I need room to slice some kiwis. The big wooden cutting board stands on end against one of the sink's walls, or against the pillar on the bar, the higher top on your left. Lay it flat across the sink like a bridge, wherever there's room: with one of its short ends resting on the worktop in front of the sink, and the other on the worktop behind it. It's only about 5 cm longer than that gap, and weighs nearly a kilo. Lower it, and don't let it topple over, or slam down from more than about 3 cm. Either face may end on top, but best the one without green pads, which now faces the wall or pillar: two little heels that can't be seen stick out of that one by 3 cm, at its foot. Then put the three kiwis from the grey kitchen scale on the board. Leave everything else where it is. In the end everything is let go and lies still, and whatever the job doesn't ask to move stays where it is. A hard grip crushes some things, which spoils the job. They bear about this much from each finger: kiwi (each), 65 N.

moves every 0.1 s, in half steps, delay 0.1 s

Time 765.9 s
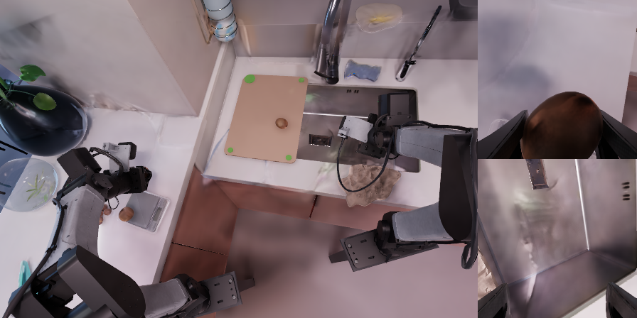C564 R567684338503586550540453579066 L401657313504587550600501491046

L549500551503500502500
L550508553
L547510552503498502500
L549506555505500503500
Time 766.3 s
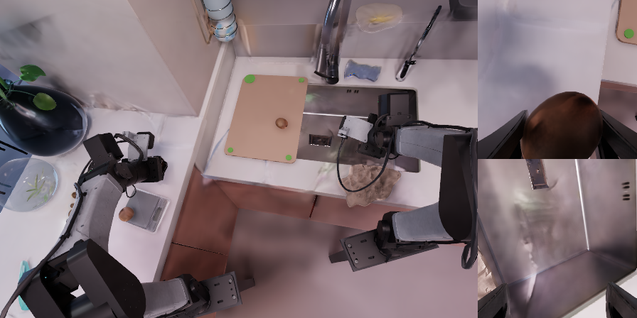C564 R567684338503586550540453579066 L412659319506587549599501487046

L547502559508498502500
L543500558508498502500
L544500564510498503500
L545494571511500504500
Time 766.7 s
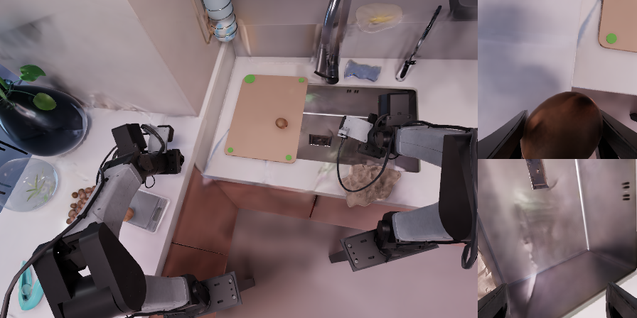C564 R567684338503586550540453579066 L422664325508588547599499484046

L543492570511500504500
L548494570511500504500
L549496571510500503500
L547498568511498501500
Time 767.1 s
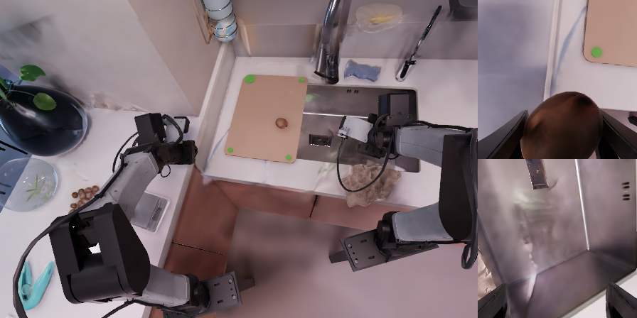C564 R567684338503586550540453579066 L432667333509588547598500481046

L549500569511500501500
L551502568511500501500
L548498566511500501500
L553500569511500501500
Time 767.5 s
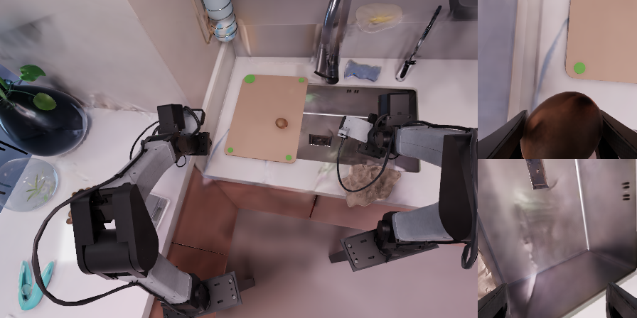C564 R567684338503586550540453579066 L442670341511588546598500478046

L553502569511500501500
L550502567511500501500
L552506566509500500500
L554506567509500500500
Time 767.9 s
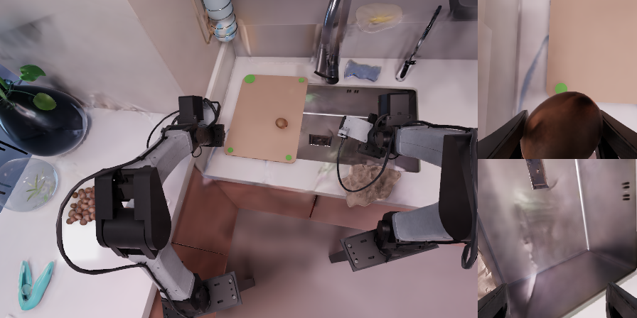C564 R567684338503586550540453579066 L452674349512588547597500475046

L551504565509500500500
L554510563509500500500
L555514561508500502500
L550516558508500502500
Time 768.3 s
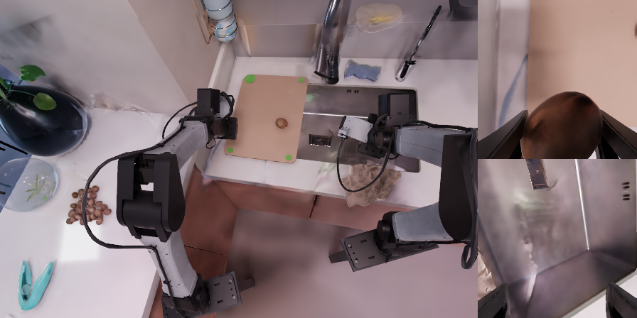C564 R567684338503586550540453579066 L461678356513587547596500473046

L550522558506500501500
L550526558507500499500
L545526555507500499500
L545536551506500501500
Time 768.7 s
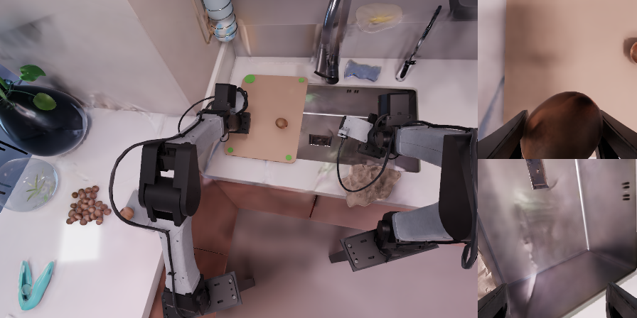C564 R567684338503586550540453579066 L471685364515587547596500470046

L545540551506500501500
L542536551506500501500
L541544546506500501500
L536546543506498501500
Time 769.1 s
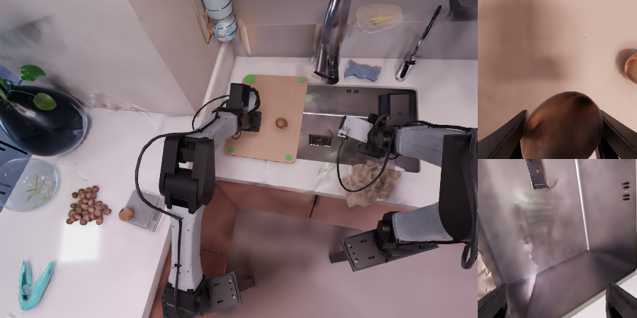C564 R567684338503586550540453579066 L478694369515587546595500469046

L530546540506498501500
L519530531506498501500
L514522528509498500500
L509514528509498500500
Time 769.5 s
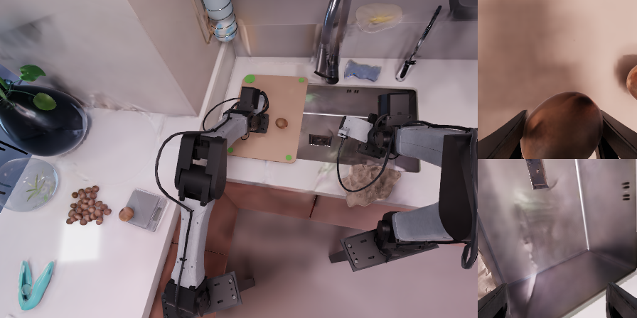C564 R567684338503586550540453579066 L483703372515588545595500468046

L512512532512498500500
L511514529509498500500
L511512525507498499500
L510508524507498499500
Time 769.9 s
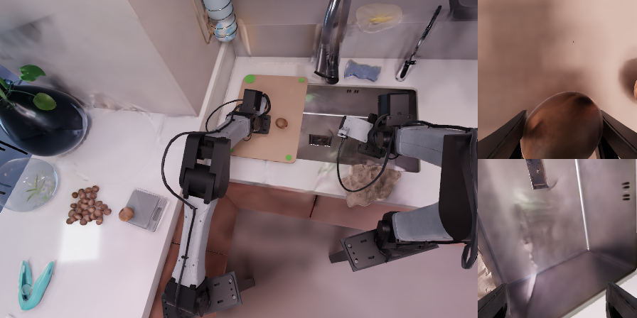C564 R567684338503586550540453579066 L485708374515588546595500468046

L508504523509498500500
L506504522509498500500
L508506523509498500500
L506502522507498499500
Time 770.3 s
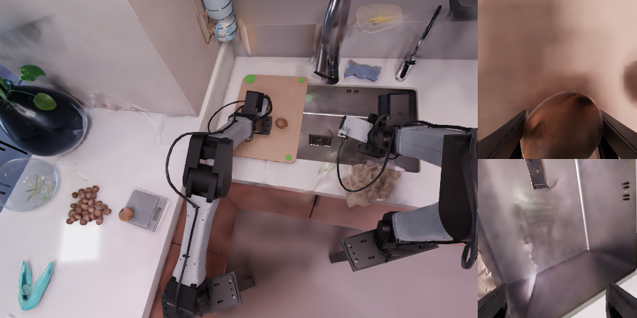C564 R567684338503586550540453579066 L485710374515587546595500468046

L504498521507498499500
L503500515506498501500
L502500513
L502500513
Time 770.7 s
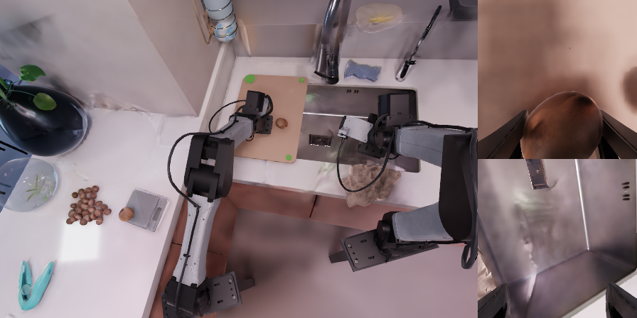C564 R567684338503586550540453579066 L486710375516587547595500468046

L502498513
L500500512
L500498509
L499500506
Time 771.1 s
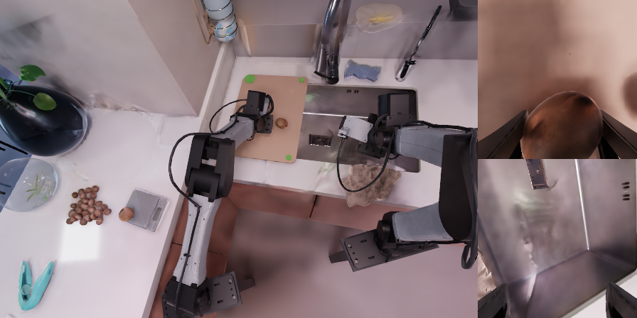C564 R567684338503586550540453579066 L486710377515586548595501469046

hold
hold
hold
hold
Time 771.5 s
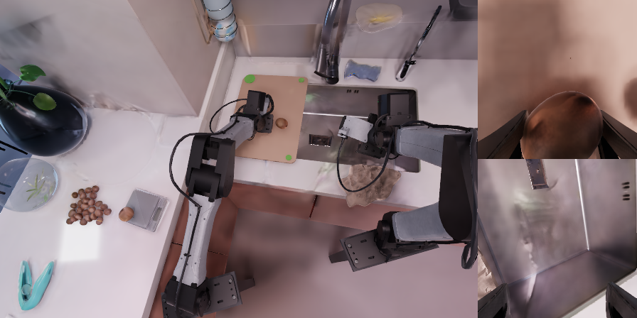C564 R567684338503586550540453579066 L486710377515586549595501469046

L498500499500500500523
L498500499500500500523
L499500497498500499515
hold
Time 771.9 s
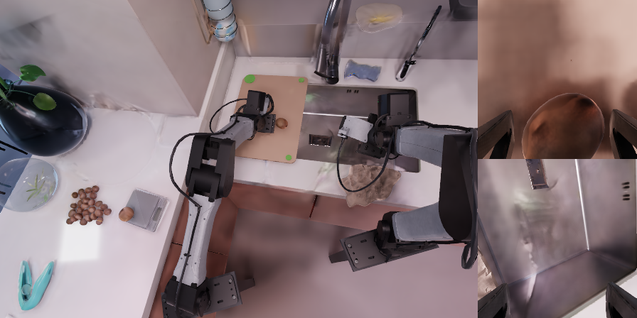C564 R567684338503586550540453579066 L486710378515585550595502469067

L497502496
L497502496
L500502496
L500502496
L494458478497498501500
L485414462497496501500
L468380443500490500500
L457336455508484498500
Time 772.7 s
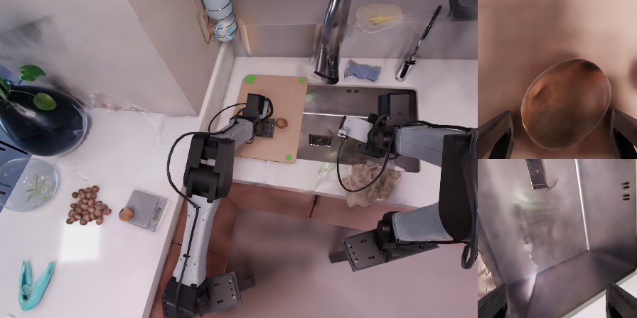C564 R567684338503586550540453579066 L484711371513589544595501470068

L470352488515486497500
L459372484515482497500
L436404462507476499500
L417428440502472501500
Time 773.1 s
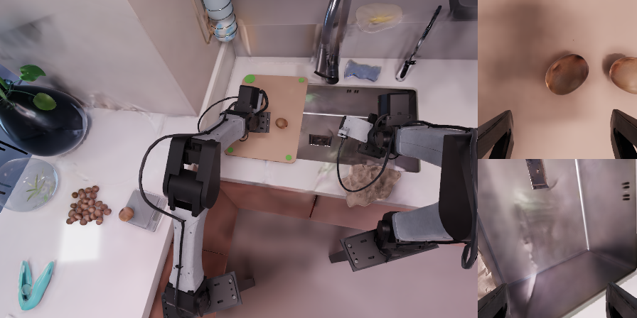C564 R567684338503586550540453579066 L480691364511587548597500476068

L416420450504472500500
L428416464509474500500
L432422466511474501500
L429432460509472500500
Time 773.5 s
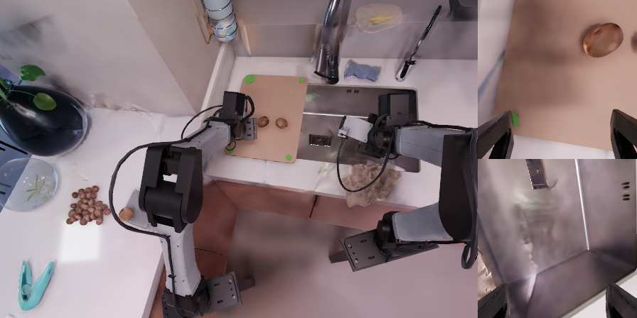C564 R567684338503586550540453579066 L469685357505588548599501488068

L428440457506474501500
L423440457508472502500
L422438456508472502500
L427442454508472502500
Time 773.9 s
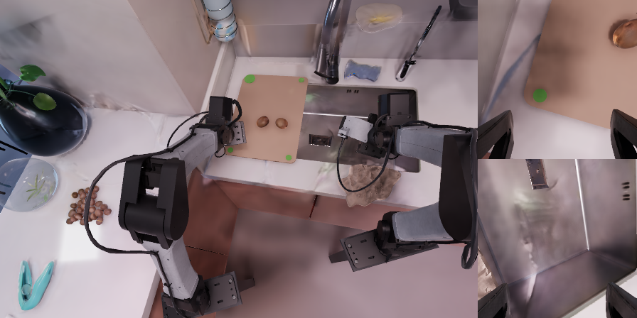C564 R567684338503586550540453579066 L460679350499588548600501500068

L424444455508472502500
L422448451506470501500
L424452448503472502500
L423452445503472502500
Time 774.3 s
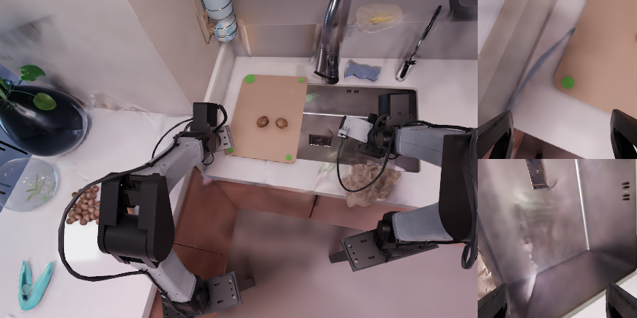C564 R567684338503586550540453579066 L449674344493587549599500513068

L422452443505472503500
L427456443503472504500
L425458442503470504500
L423458441503470504500
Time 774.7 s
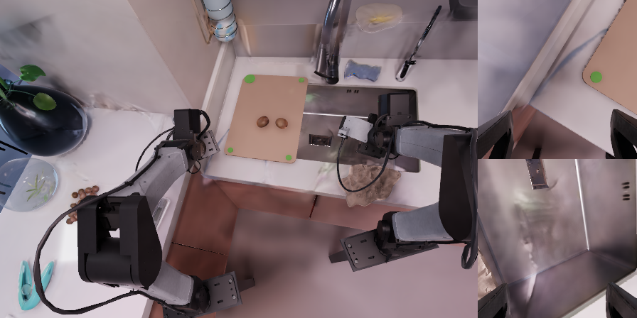C564 R567684338503586550540453579066 L438669337487586548596500527068

L425462437503472504500
L423462436501470503500
L426462436501470503500
L430466437500472504500
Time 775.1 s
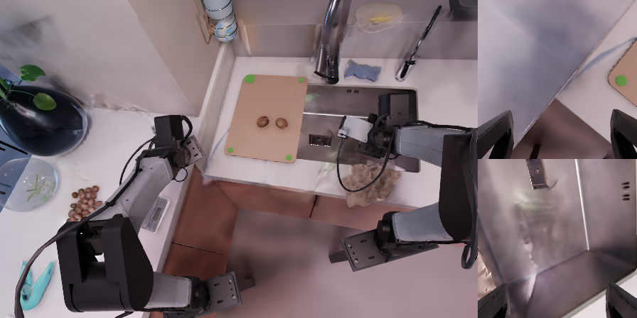C564 R567684338503586550540453579066 L427664330480586547591500540068

L428468432500470504500
L426470431500470504500
L428470432500472504500
L429472430500472504500
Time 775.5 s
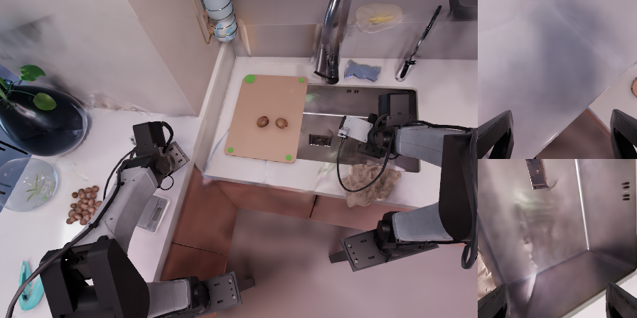C564 R567684338503586550540453579066 L416660322473586543584499553068

L431474427498472503500
L435476427498472503500
L437478424498472503500
L439482420498472503500
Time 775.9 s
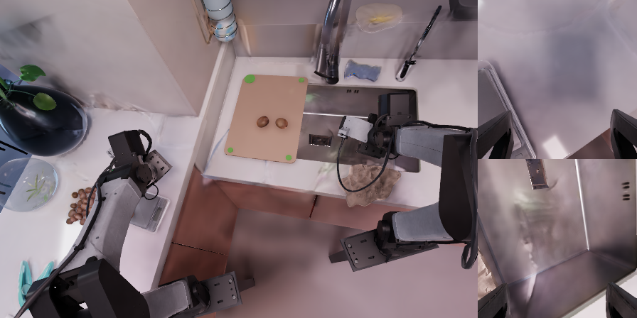C564 R567684338503586550540453579066 L405657314467586539576499565068

L443486422498474503500
L443490418498476503500
L448492418498478503500
L455494422498482503500
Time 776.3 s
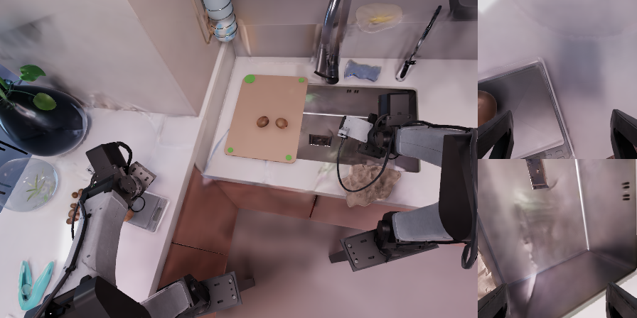C564 R567684338503586550540453579066 L395656304461586534565499576068

L472494443498490503500
L484498452498494503500
L490500457
L489502455499498502500
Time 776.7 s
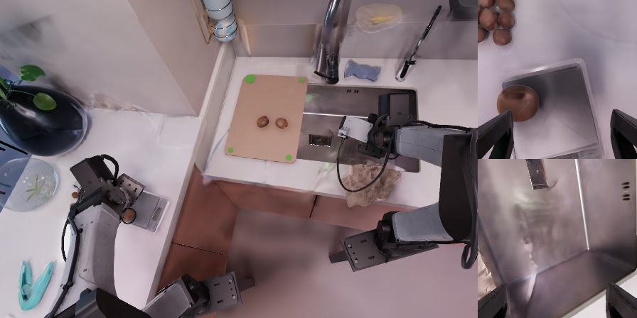C564 R567684338503586550540453579066 L389656296458586529558500582068

L490498460501498503500
L493498468
L494498474501500503500
L495496476
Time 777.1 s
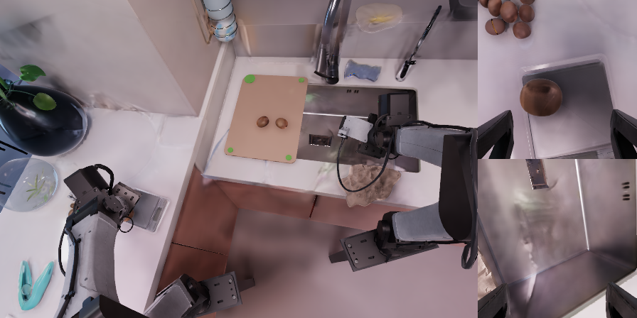C564 R567684338503586550540453579066 L387657291458586527555501583068

L494496478503500504500
L494496478
L495494481
L498492487
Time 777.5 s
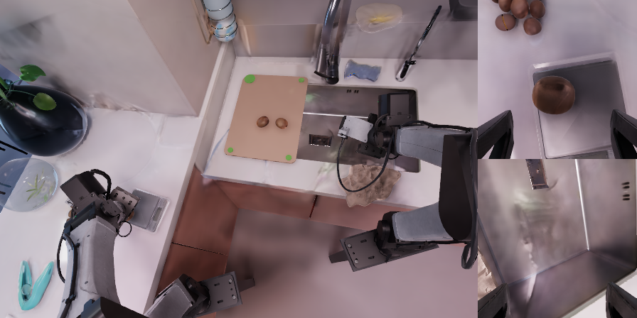C564 R567684338503586550540453579066 L386658288458587526554501584068

L499490493502502505500
L500492496502502505500
L500492496
L500492496
L500492496
L500492496
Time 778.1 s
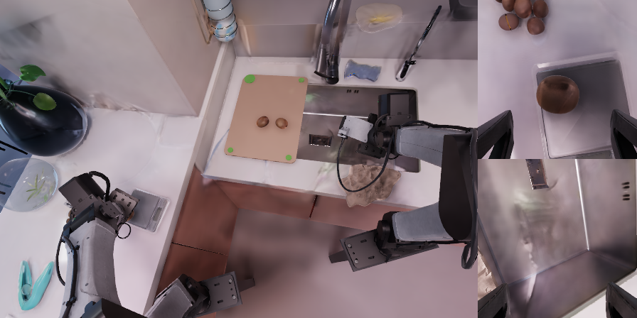C564 R567684338503586550540453579066 L385657287458587526554501584068

L497494496
L497498496
hold
hold
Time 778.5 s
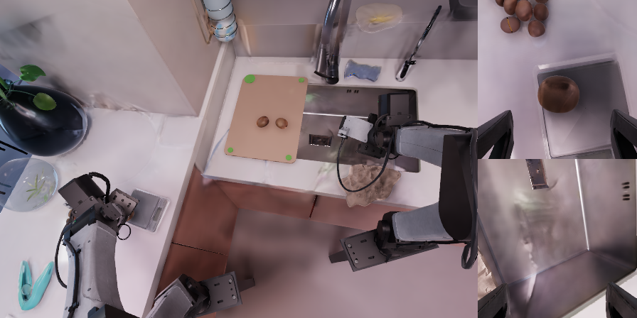C564 R567684338503586550540453579066 L385657287457586527555501584068

hold
hold
hold
L490524506
L483544509
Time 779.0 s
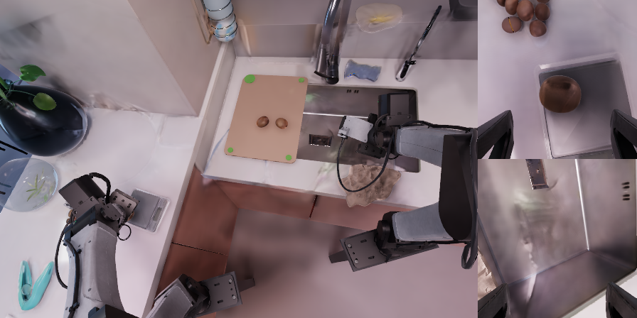C564 R567684338503586550540453579066 L385657287456586527555501584068

L478558511
L482546511
L483536514
L485528514
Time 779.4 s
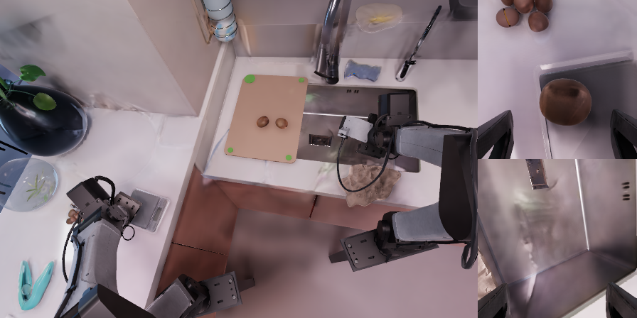C564 R567684338503586550540453579066 L383664287456586526554503584068

L487534511
L492536507
L493530508
L495528509
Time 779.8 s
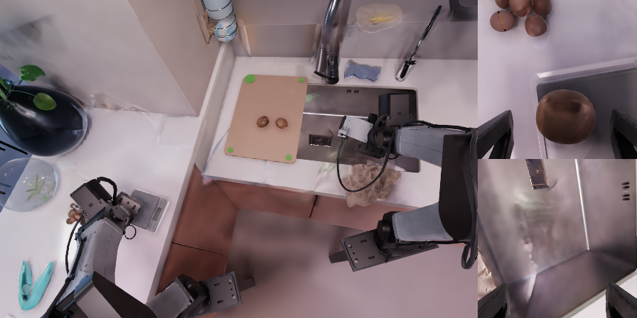C564 R567684338503586550540453579066 L381668288455585526554503584068

L495526509
L496528507
L497528505
L499522502
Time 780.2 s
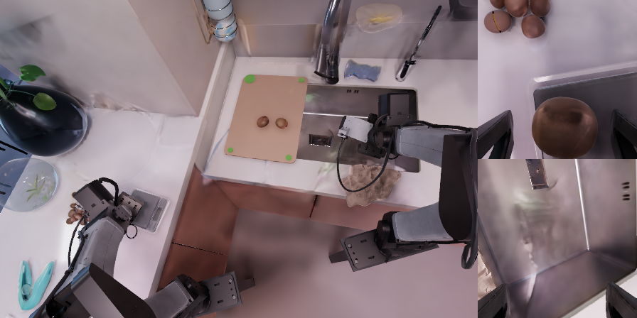C564 R567684338503586550540453579066 L380670289454585527554502584068

L501518503
L502514501
L503514502
L504514500501502494500
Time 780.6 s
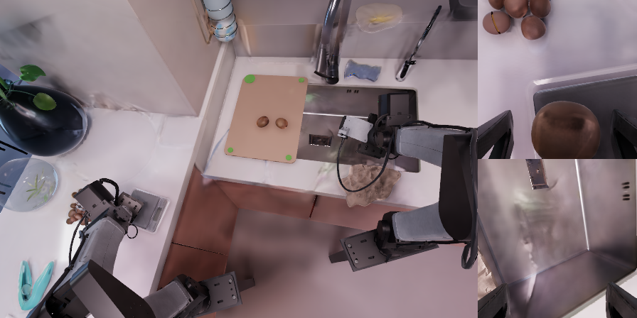C564 R567684338503586550540453579066 L380671289454584527554502584068

L504514500499502493500
L504514500
L503508502
hold
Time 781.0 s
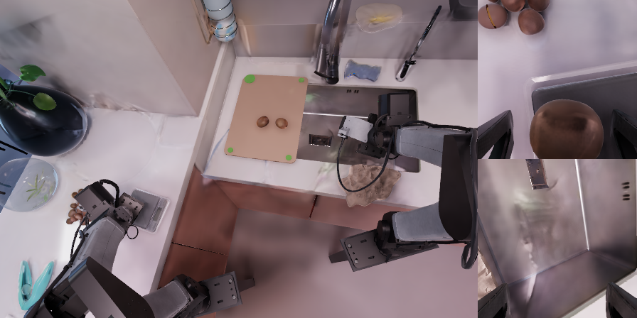C564 R567684338503586550540453579066 L380673289456586527555501584068

hold
hold
hold
L498498499499498502495
L500498500499498502495
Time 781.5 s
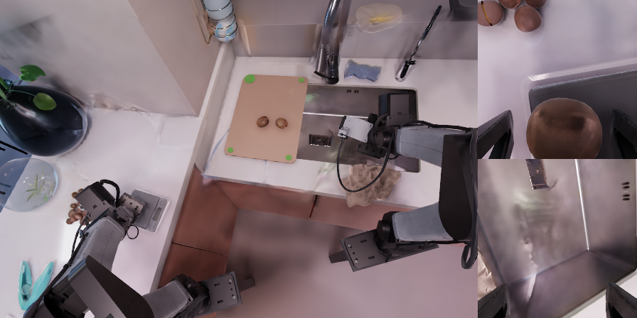C564 R567684338503586550540453579066 L381673289457586528555501584067

L500498500499498502490
L500498500499500502490
L498498499499500502490
L498498499499498502490
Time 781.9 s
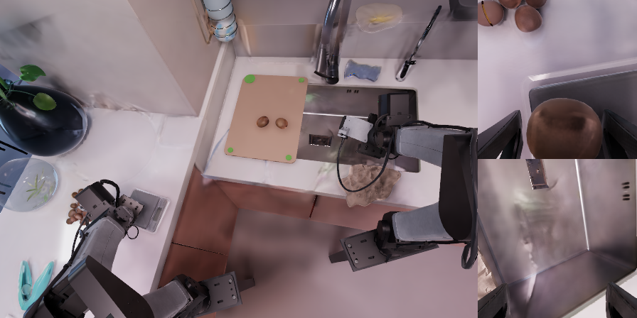C564 R567684338503586550540453579066 L380673289457586528555501584054

L498498499500500500490
L498498499500500500490
L498498499500500500490
L501498503500500500490
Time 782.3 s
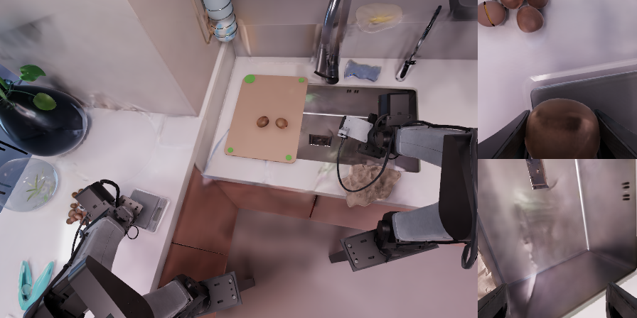C564 R567684338503586550540453579066 L380673289456586527555501584042

L501498503500500500495
L499498502500500500495
L511458509500502500495
L524418518502508501505
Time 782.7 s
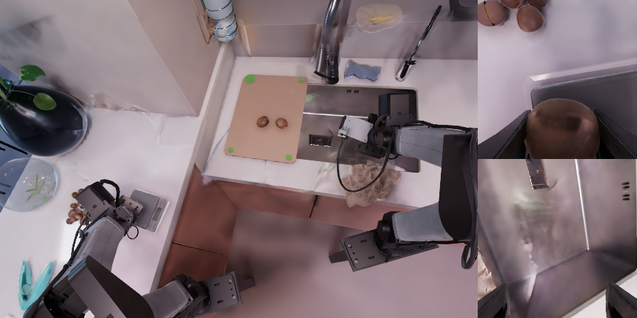C564 R567684338503586550540453579066 L380673289457586527555502584042

L544408536503514502500
L558418544503516502500
L562456533499514497500
L567484528494514494500
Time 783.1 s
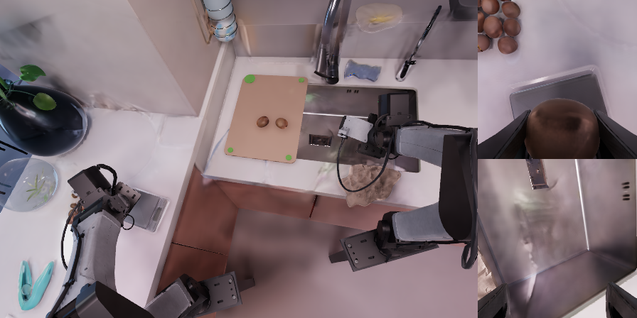C564 R567684338503586550540453579066 L387659296457584533562501578042

L567488531497514496500
L563484540501514498500
L561484546504514500500
L560488548503514502500
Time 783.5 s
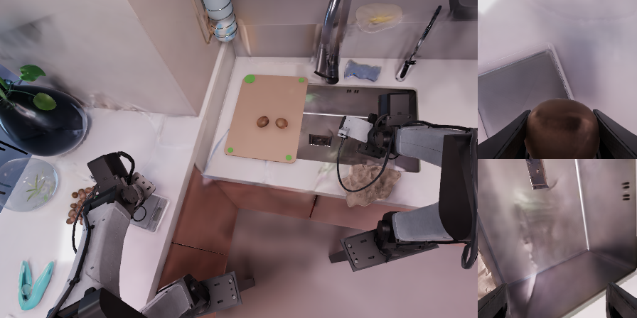C564 R567684338503586550540453579066 L398658302463586535571502571042

L557496546502512501500
L558504548502514501500
L558506551503514499500
L555506549503514499500
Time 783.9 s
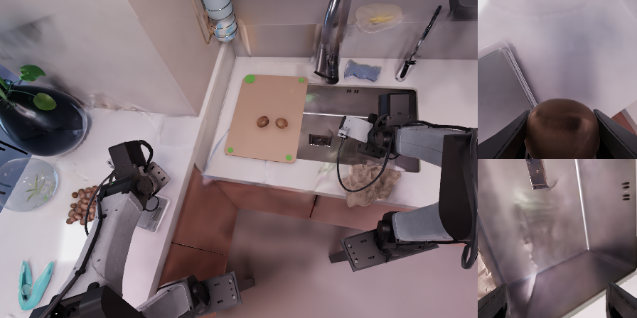C564 R567684338503586550540453579066 L409658309467586538578502563042

L556504559504514500500
L556504564506516501500
L554502563506516501500
L555504565509516500500
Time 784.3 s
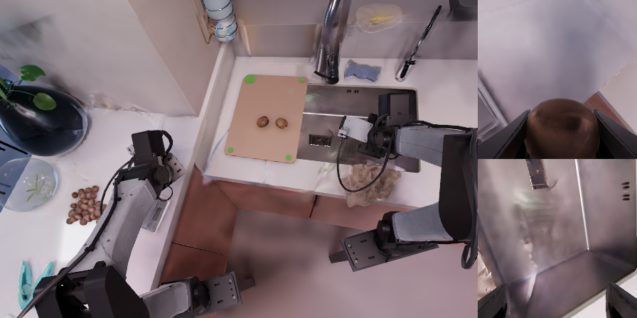C564 R567684338503586550540453579066 L419660316472587540584503554042

L555506570509518500500
L551506568509516500500
L552510571507518499500
L555510574507520499500
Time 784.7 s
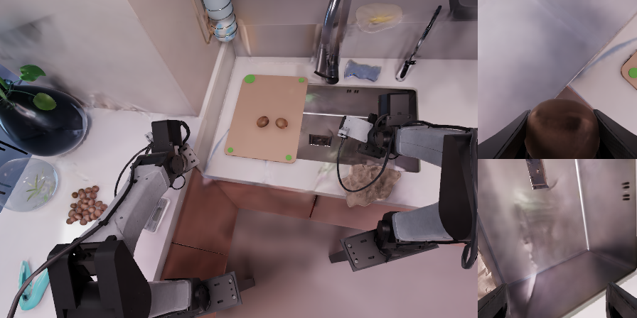C564 R567684338503586550540453579066 L428662324476587543589502545042

L551510572507522499500
L555514574507524499500
L556518575507526499500
L556518573505526498500
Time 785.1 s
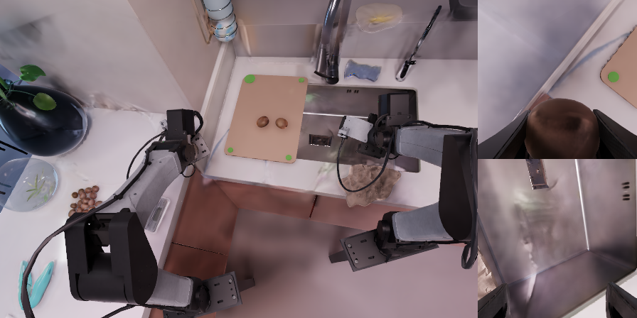C564 R567684338503586550540453579066 L436665335480587545594503535042

L558520576506528497500
L557522578506530497500
L552522575506528497500
L554526576506530497500
